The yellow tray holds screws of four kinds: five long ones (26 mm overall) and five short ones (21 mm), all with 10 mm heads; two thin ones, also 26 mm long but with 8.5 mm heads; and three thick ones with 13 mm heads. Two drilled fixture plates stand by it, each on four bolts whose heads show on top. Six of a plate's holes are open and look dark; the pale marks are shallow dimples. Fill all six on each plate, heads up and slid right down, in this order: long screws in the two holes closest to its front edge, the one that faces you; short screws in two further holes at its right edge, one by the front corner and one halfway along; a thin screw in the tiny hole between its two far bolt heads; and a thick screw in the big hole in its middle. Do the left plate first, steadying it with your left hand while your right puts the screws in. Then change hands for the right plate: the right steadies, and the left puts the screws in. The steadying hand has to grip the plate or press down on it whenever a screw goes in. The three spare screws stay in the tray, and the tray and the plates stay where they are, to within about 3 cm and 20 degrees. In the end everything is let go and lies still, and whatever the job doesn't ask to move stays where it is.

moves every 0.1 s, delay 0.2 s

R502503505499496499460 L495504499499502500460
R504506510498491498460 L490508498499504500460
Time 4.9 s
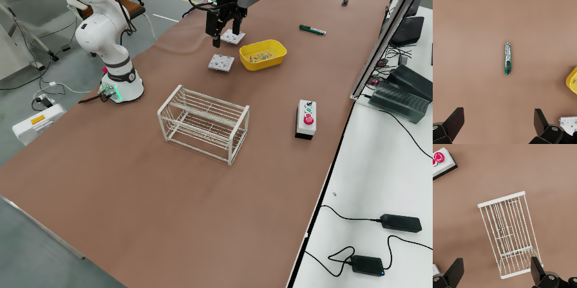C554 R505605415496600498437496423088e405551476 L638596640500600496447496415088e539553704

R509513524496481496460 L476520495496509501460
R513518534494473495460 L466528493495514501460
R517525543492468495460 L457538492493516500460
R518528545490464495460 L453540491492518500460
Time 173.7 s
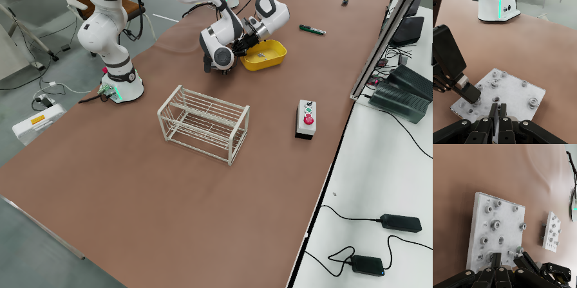C554 R509706531505564577504423564000e437566480 L512704540420555477472499596007e548594650

R496507498
R496507498
R496507498
R496507498
R496507498
R496507498 L499501500
R496507498
R496507498 L499501500
R496507498 L501501500
R496507498 L502501500
R496507498 L501502500
R496507498 L499502500
R496507498
R496507498 L500501500
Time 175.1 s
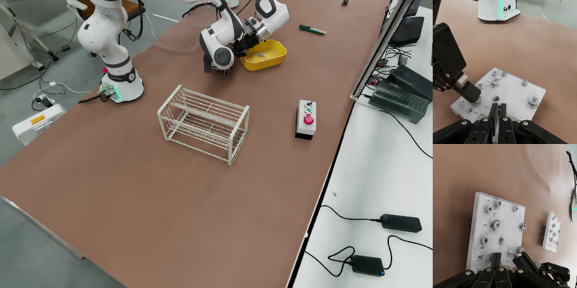C554 R509706531505564577504423564000e437566480 L512705540420555477472499596007e548594650

R496507498
R496507498 L499501500
R496507498 L500501500
R496507498 L500502500
R496507498
R496507498
R496507498
R496507498
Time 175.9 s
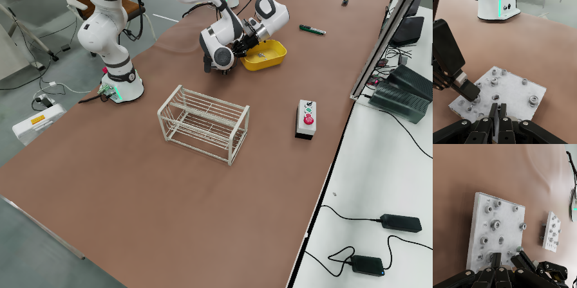C554 R509706531505564577504423564000e437566480 L512705540420555477472499596007e548595649

R496507498
R496507498
R496507498
R496507498
R496507498
R496507498
R496507498
R496507498
R496507498
R496507498 L500500500500501500514
R496507498 L500501500500501500505
R496507498 L500500500500500500505
R496507498 L501500500500500500495
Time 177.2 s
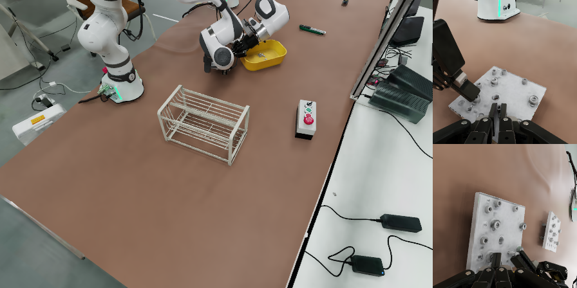C554 R509706531505564577504423564000e437566480 L512705540420555478473500596017e548595649

R496507498 L504493501
R496507498 L506487502501499500500
R496507498 L516479505512491502500
R496507498 L524477507523484503500
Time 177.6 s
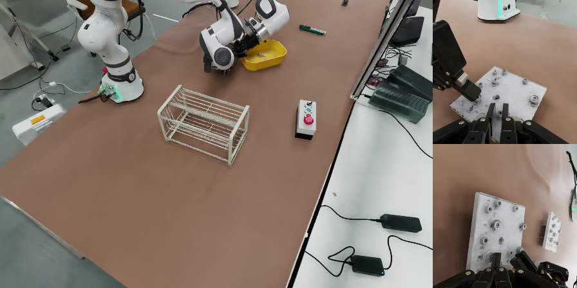C554 R509706531505564577504423564000e437566480 L513703540420555477472499596012e548593650

R498504499 L527480507529478504500
R500501500 L526486507533474505500
L523493506533473505500
L523492505532472506500
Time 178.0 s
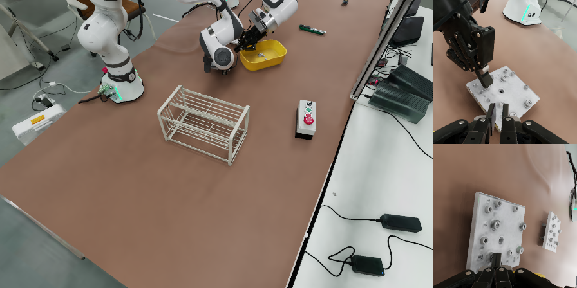C554 R509706531505564577504423564000e437566480 L524695543424560476445459573012e547587654

L523494505532471506500
L522495505532471506500
L521497504531470507500
L522498504530470507500
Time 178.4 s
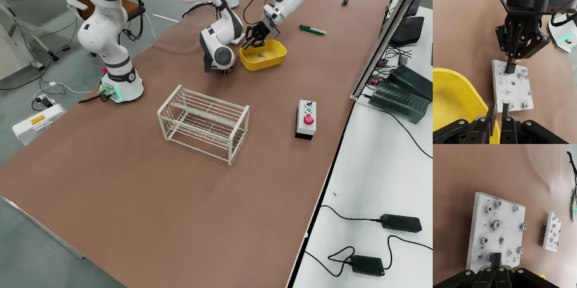C554 R509706531505564576504423564000e437566480 L535693545429565474430430515012e545583656

L523499505529469507500
L522499505529468507500
L520500504529467507500
L521502504528467507500
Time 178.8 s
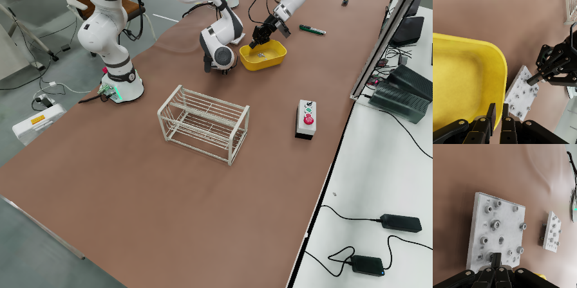C554 R509706531505564576504423564000e437566480 L545693547434570472447431451012e544581657

L522504503527467507510
L522504504526466507510
L522506504525465508507e500499501
L521508504525465508500e501500500
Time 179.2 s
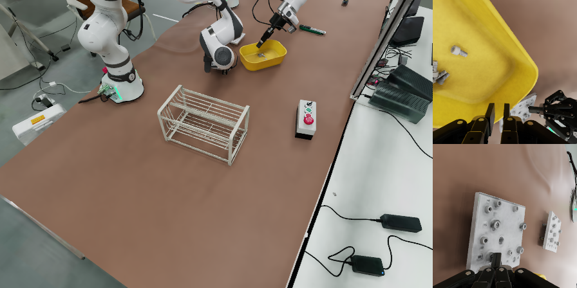C554 R509706531505564576504423564000e437566480 L554694549441575470492458410023e543580657

L522513504522467508500
L522516503520469507500
L516521501514479505494
L511523500508488502494
